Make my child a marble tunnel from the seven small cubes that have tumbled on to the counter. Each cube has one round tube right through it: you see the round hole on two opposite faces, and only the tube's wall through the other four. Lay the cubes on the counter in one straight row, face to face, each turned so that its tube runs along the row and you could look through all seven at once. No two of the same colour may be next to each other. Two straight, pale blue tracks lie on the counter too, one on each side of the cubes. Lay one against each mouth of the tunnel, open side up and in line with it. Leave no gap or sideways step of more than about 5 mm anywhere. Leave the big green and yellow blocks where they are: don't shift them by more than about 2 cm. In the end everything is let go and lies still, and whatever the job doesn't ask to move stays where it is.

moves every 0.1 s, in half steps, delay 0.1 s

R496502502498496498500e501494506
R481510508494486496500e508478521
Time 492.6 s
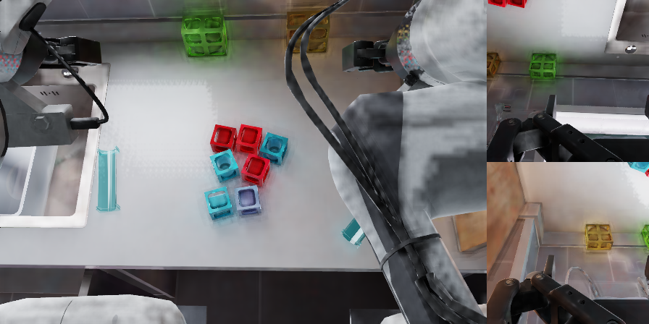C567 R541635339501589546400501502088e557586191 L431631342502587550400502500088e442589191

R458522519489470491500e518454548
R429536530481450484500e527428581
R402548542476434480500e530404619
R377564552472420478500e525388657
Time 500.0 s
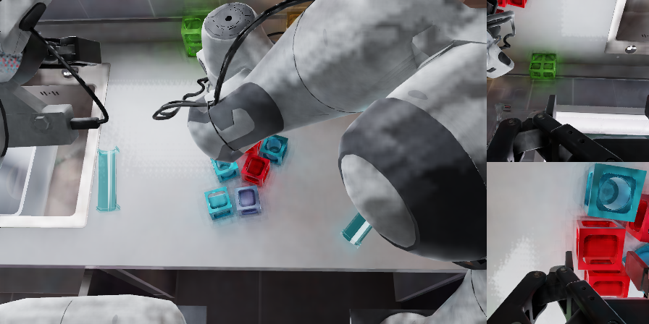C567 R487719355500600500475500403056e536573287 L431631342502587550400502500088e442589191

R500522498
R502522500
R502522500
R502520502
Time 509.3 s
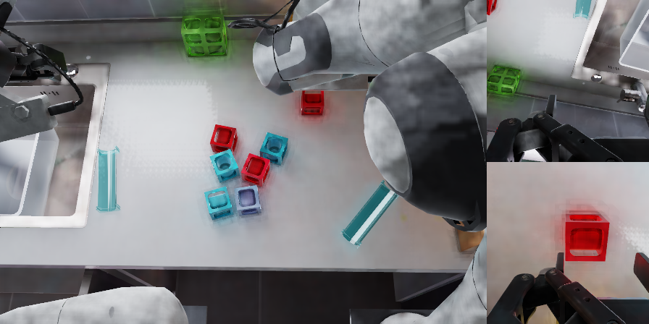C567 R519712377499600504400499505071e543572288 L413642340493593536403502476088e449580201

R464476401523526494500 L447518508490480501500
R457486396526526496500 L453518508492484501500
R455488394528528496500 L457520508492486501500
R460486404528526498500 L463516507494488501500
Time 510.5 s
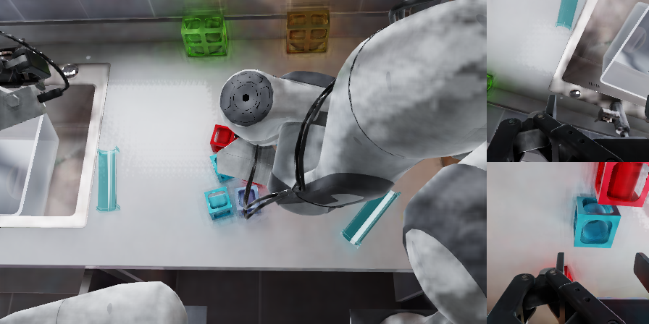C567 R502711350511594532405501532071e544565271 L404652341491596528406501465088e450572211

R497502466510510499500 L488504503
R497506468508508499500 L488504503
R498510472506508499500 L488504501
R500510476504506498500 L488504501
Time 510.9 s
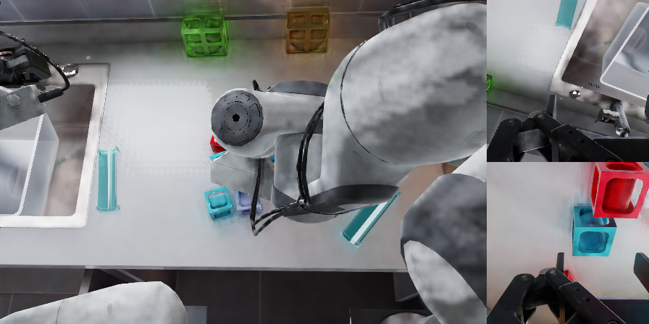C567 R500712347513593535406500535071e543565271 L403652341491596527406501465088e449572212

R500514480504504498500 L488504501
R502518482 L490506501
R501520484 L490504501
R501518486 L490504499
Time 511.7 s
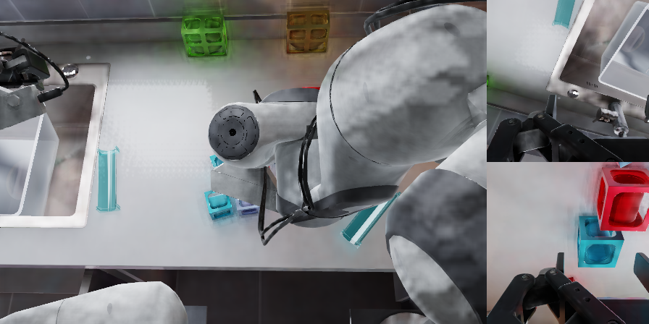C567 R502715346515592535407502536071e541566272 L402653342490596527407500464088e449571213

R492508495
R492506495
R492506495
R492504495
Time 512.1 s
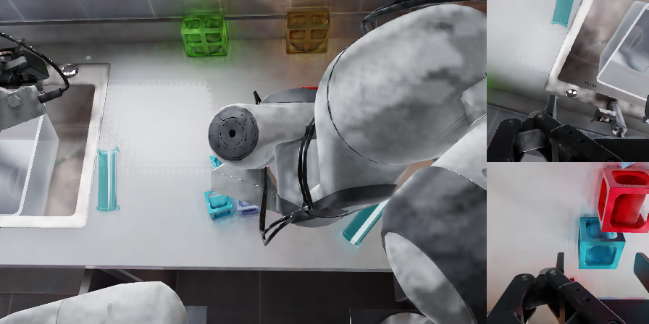C567 R501715346515592535407502536071e541566273 L402653342489596528407500464088e449571213

R492504495
R494504496
R498502498
hold
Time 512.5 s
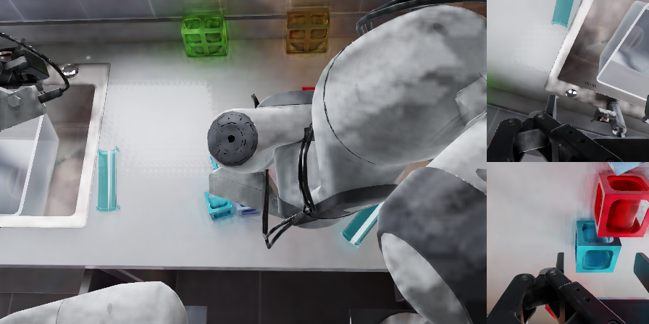C567 R500716345515592536407500537071e540566273 L402653342489596528407500464088e449571213

hold
hold
hold
hold
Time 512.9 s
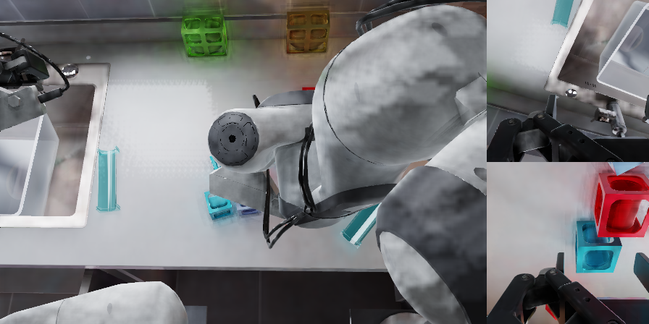C567 R501716345514592536407500537071e540567274 L402653342489596528407500464088e449571213

hold
R502510502500502500500
R501522506
R503534512
R505542516
R504542518
R502540518
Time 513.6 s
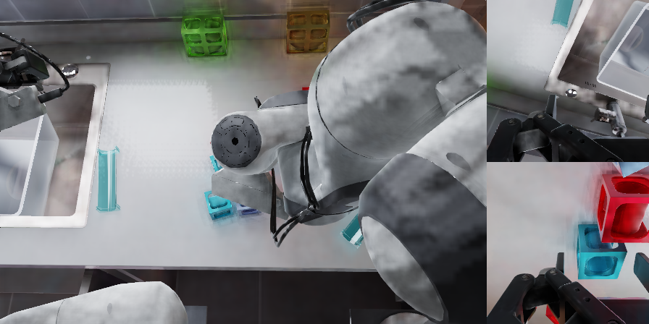C567 R501720346515592536407500537071e537568276 L402653342489596528407500464088e449571213

R501528514
R499516510
R498508506
R498502504
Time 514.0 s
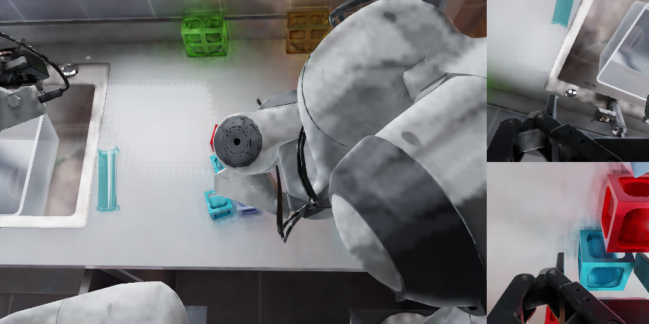C567 R502724347515592536407501537071e535570279 L402653342489596528407500464088e449571213

R498500504
hold
R500500502500502500460
R500500502500502500460
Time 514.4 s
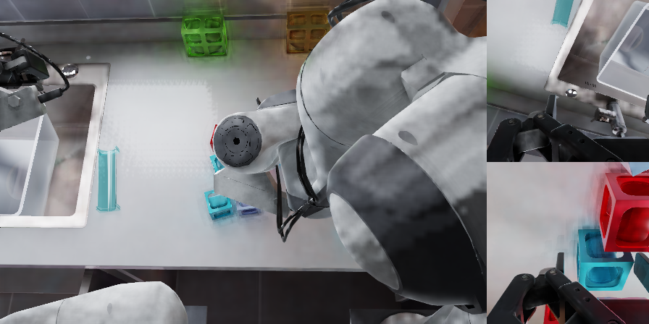C567 R501724348515592536407500537067e534570280 L402653342489596528407500464088e449571213

R500502500500502500460
R500502500500500500460
R500502500500500500460
R502502498500500500460
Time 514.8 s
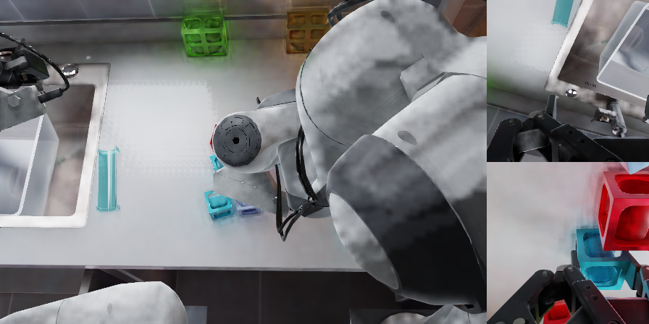C567 R501724348515592536407500538045e534570280 L402653342489596528407500464088e449571213

R502502498500500500460
R502502498500500500460
hold
hold
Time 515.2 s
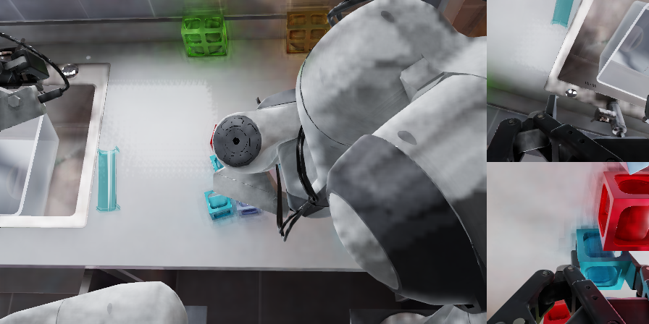C567 R501724348515592536407500538045e534570280 L402653342489596528407500464088e449571213

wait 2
R502484500496496500490
R502466504492490501490
R501458508484480505490
R501452512475468508490
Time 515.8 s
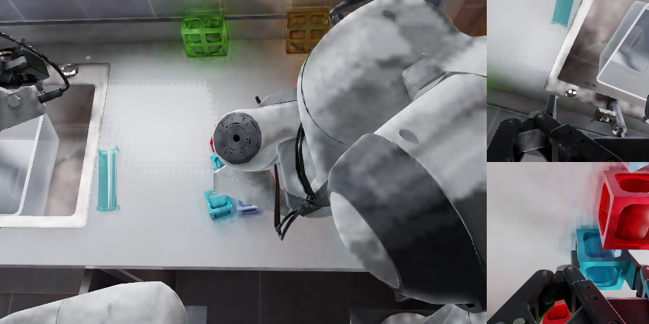C567 R501723349514593534406501535045e536570280 L402653342489596528407500464088e449571213

R505454512471460510490
R507460509471460508490
R508468501477464506490
R504472498475462506490
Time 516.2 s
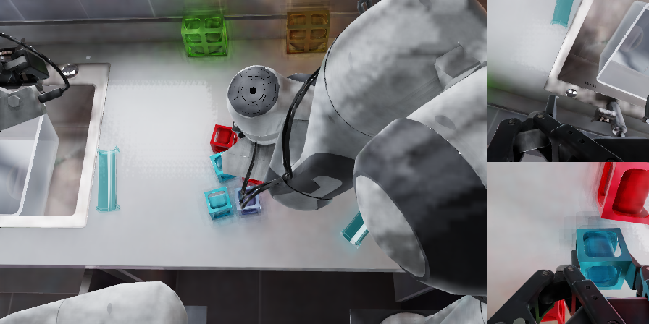C567 R501719353506597522402501521045e539569280 L402653342489596528407500464088e449571213

R504476498471458506490
R506478501468454503490
R505478508464452499490
R503480512464450497490
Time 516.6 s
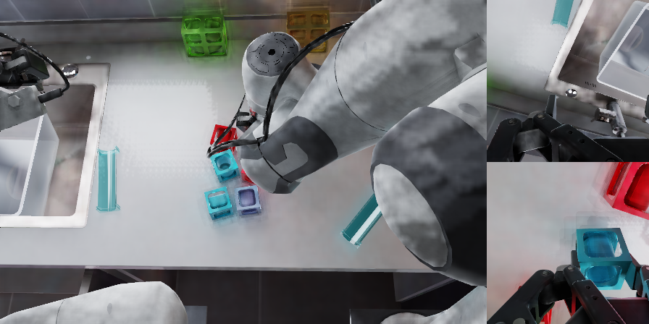C567 R502718353501600508400501502045e542569282 L402653342489596528407500464088e449571213

R497484516462450497490
R493490515462452497490
R491496515460452497490
R489498517460452495490
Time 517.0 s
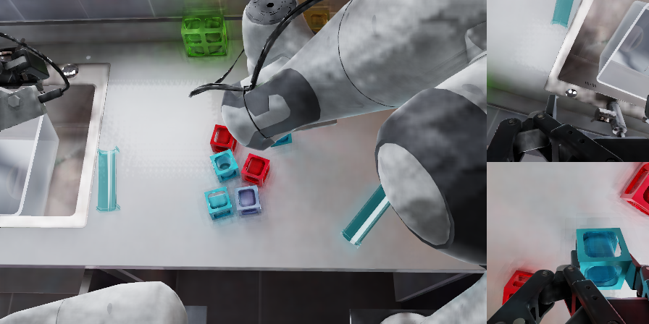C567 R504717356505600492402503479045e542571286 L402653342489596528407500464088e449572213

R487498517460454495490
R484498519460454493490
R486496519463452491490
R490494521463452487490
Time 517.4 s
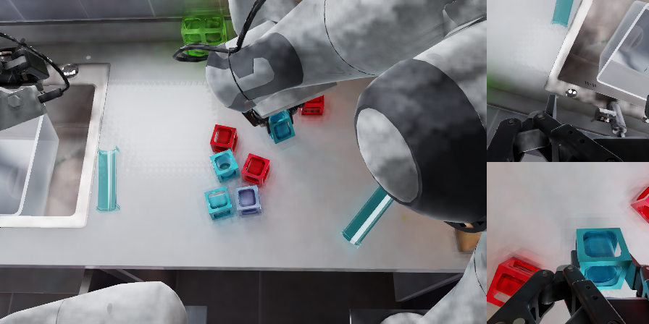C567 R504717358513596477409503458045e540576294 L402653342489596528407500464088e449572213

R492494523463452485490
R490492523465452483490
R488492525465452481490
R486492523468452479490
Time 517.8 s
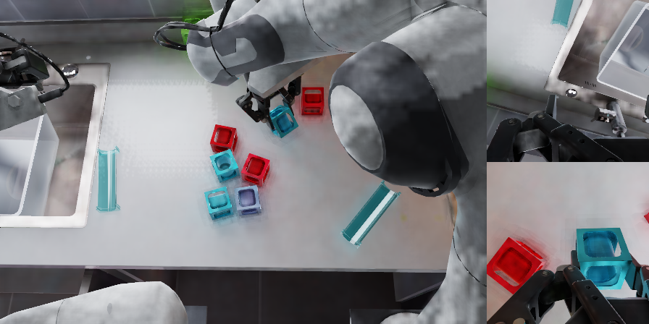C567 R505717361528590467421502439045e536584302 L402653342489596528407500464088e449572213

R486490523468452477490
R486490523470452475490
R488488523472452476490
R488488525472452474490
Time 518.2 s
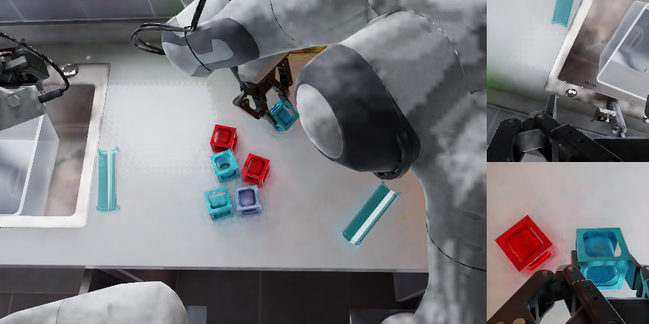C567 R506717364547581464436503423045e530593308 L402653342489596528407500464088e449572213

R490486525474452472490
R492486525476454470490
R492488525477454468490
R494488526479454466490
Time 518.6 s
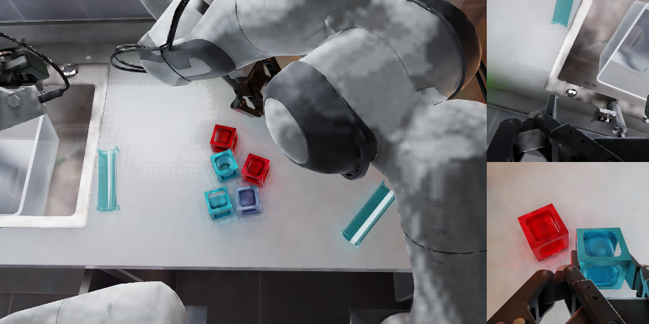C567 R507718368566569470456503410045e522602311 L402653342489596528407500464088e449572213

R494488526481454466490
R496488526483456464490
R498488524485456465490
R500490522487458465490
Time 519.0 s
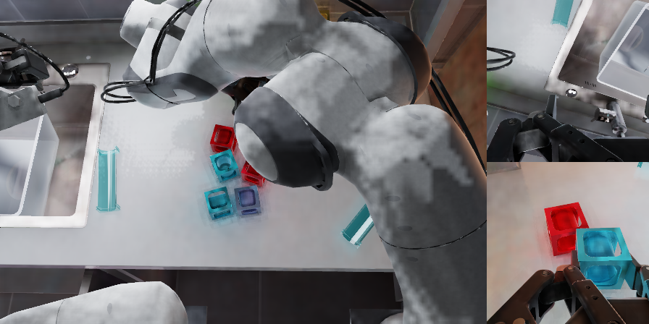C567 R508719372582555483477503403045e514611311 L402653342489596528407500464088e449572213

R502494520487462467490
R505496514490472475490
R505496508492480481490
R505494506493488487490
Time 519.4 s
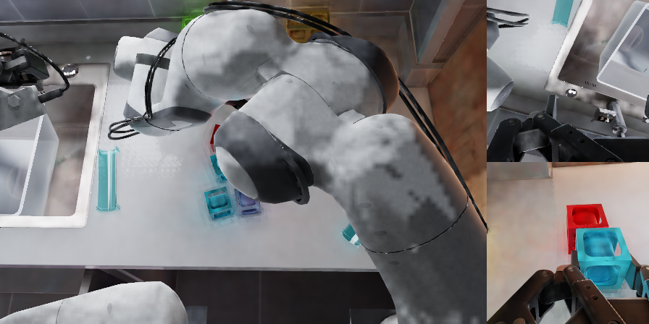C567 R509722374590543495493503400045e509616310 L402653342489596528407500464088e449572213

R506490504493490491490
R502486502493492493490
R496486500492494495490
R494486498494496498490
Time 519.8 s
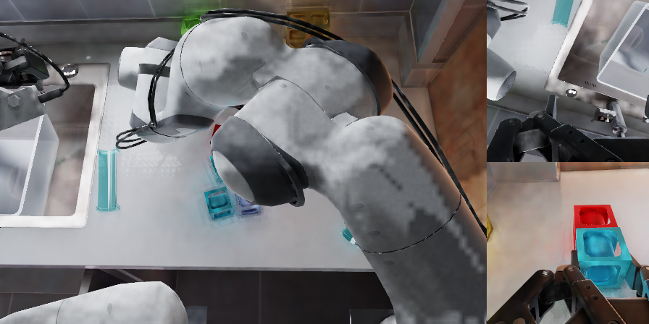C567 R511723375592540498496503400045e509618310 L402653342489596528407500464088e449572213

R492486495494496498490
R492486495494496498490
R492486495494496498490
R492486495494496498490
R495488494
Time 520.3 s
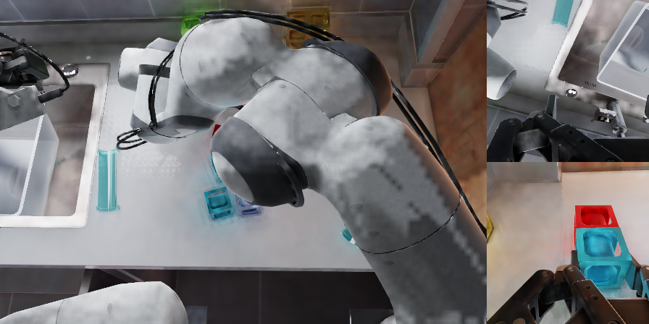C567 R511723376592540498497502400045e508618310 L402653342489596528407500464088e449572213

R501492494
R506494495
R513498493
R513500493
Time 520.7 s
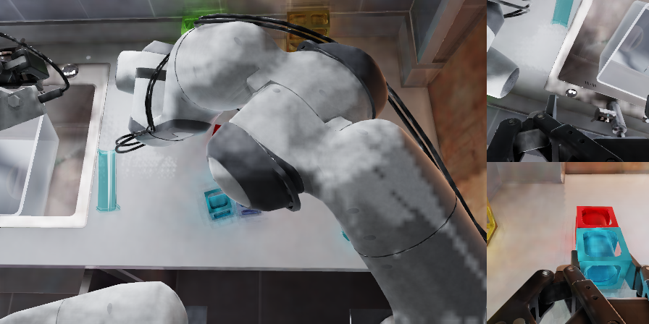C567 R511722376592539500499501400045e507618309 L402653342489596528407500464088e449572213

R511500493
R507500493
R505500492
R505500492
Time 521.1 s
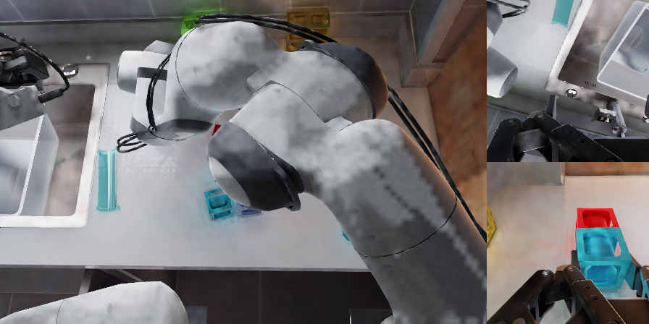C567 R512723376593538499499500400045e507618309 L402653342489596528407500464088e449572213

R505500492
R505500492
R502498494
R502498496
hold
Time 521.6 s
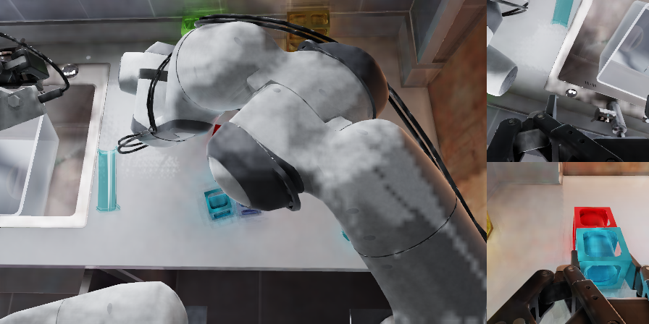C567 R512723375593538499499500400045e507618309 L402653342489596528407500464088e449572213

hold
hold
hold
hold
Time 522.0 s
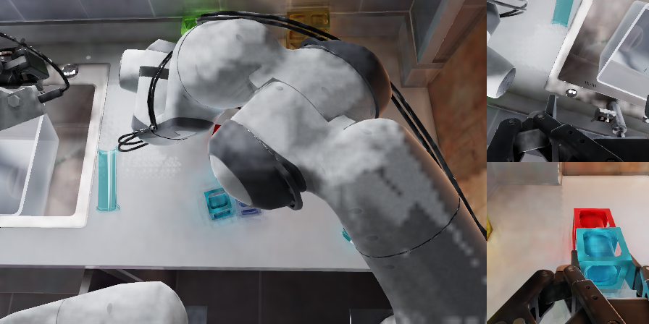C567 R512722375592539498498500400045e508617309 L402653342489596528407500464088e449572213

hold
hold
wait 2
R498500500500502500526
R498500500500502500526
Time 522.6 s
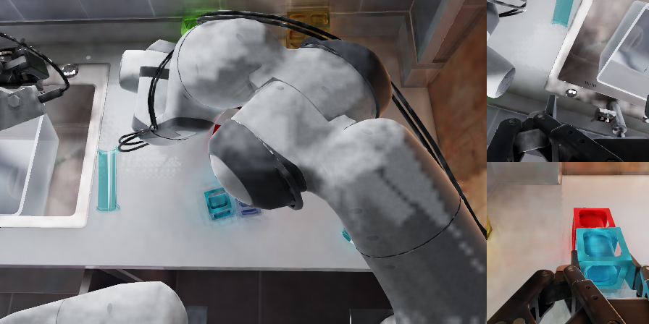C567 R512722375592539498498500400045e508617309 L402653342489596528407500464088e449572213

R498500502500502500526
R498500502500502500518
R498500502500502500509
hold
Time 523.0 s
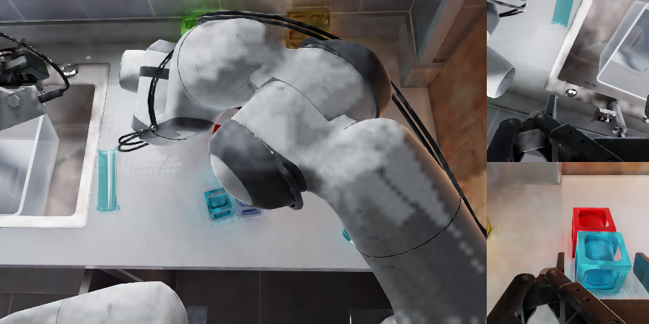C567 R512723375592539498498500400071e508617309 L402653342489596528407500464088e449572213

hold
hold
hold
hold
hold
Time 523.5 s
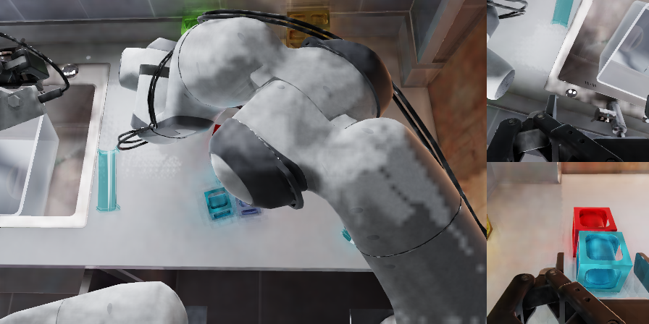C567 R512722375592540498498500400071e508617309 L402653342489596528407500464088e449572213

hold
R488482499
R474464502
R454444498501490506500
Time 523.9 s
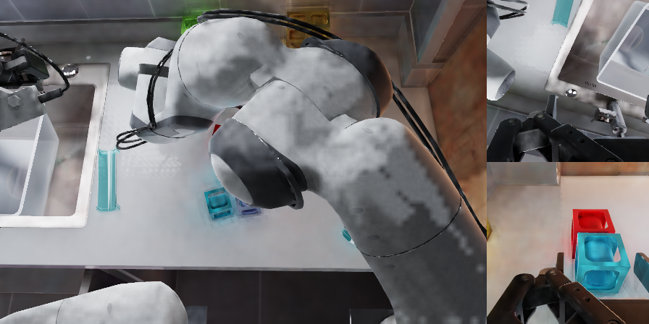C567 R511721375592539497497500400071e508616309 L402653342489596528407500464088e449572213

R440430495501480514500
R441436485498468524500
R452446480495458530500
R470462475493452532500
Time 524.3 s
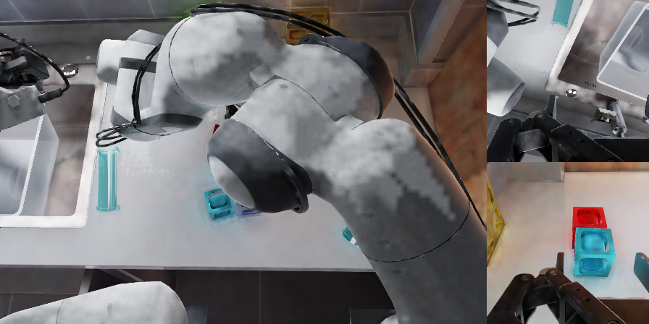C567 R500714374587549504504501400071e509609306 L402653342489596528407500464088e449572213

R486472473493448534500
R495482469489448533500
R501484468487448533500
R501486466485448533500
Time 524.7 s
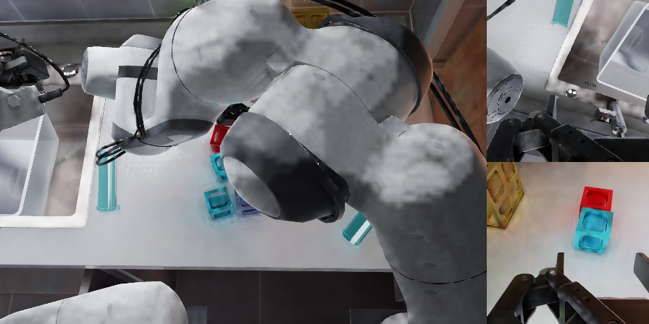C567 R494713372575563519524501403071e515595300 L402653342489596528407500464088e449572213

R499486466485446533500
R495486463483446533500
R495484461483446531500
R493484459481446531500
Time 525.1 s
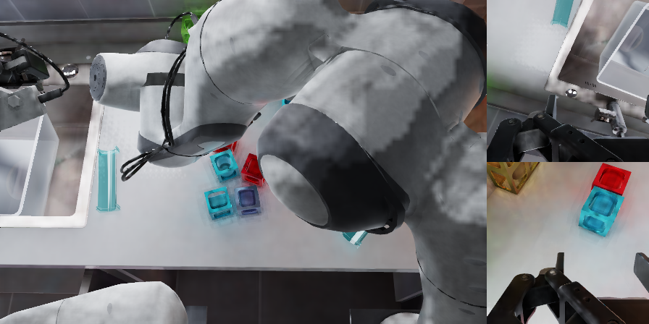C567 R490713369558576529544501410071e523584295 L402653342489596528407500464088e449572213

R491484459480446528500
R491486459478446528500
R489486459478448526500
R490488457474448526500
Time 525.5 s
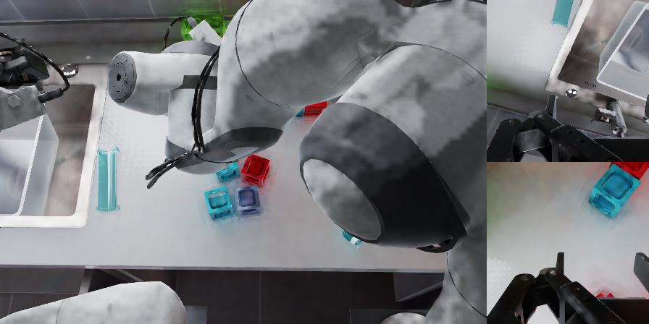C567 R486712366538587532563501422071e531577290 L402653342489596528407500464088e449572213

R488490455472450526500
R486490455472450524500
R484490456472450524500
R484492456472448522500
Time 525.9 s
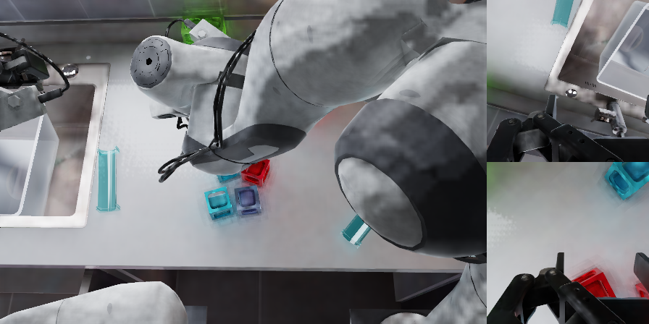C567 R482711362521595525577499437071e536574288 L402653342489596528407500464088e449572213

R484494456470448522500
R485498461472452518500
R487500465477456516500
R491504469481462512500
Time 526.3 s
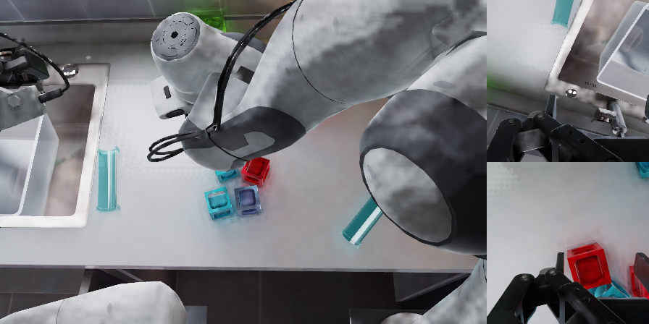C567 R478711358508599512589499454071e540573288 L402653342489596528407500464088e449572213

R490508473483466511500
R494512477487470509500
R496516480487474507500
R498520482490478505500
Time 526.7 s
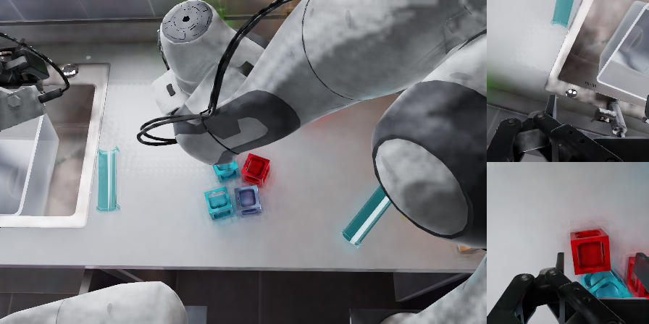C567 R477711355502600505593500464071e542573289 L402653342489596528407500464088e449572213

R497520484492480505500
R497522488492482503500
R497522492494484503500
R499520494496488504500
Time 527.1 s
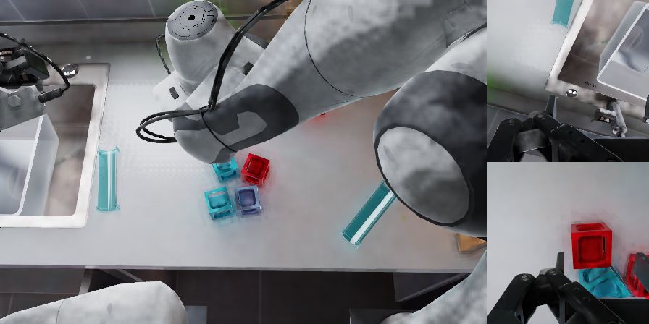C567 R476714353501600501595500470071e542574291 L402653342489596528407500464088e449572213

R498520498496488502500
R498518498498490502500
R498516500500490502500
R498514500500492502500
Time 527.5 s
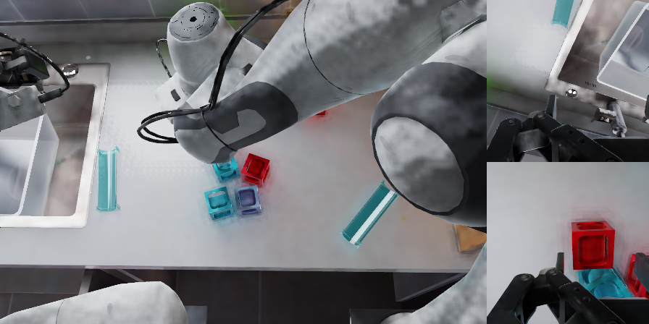C567 R476716353501600500596499470071e542575292 L402653342489596528407500464088e449572213

R500512502500490502500
R500510502502490502500
R500508502502492502500
R500506502502492502500
